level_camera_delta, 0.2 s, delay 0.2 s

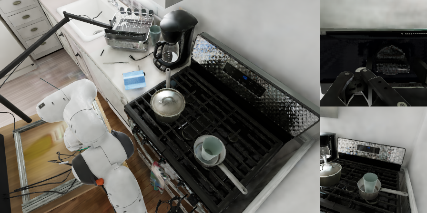R 155 1047 105, 78 9 62, -62 -1 79, 66. Camera 976, 0 84 54, 100 0 0

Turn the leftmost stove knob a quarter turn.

R498497500500498498501
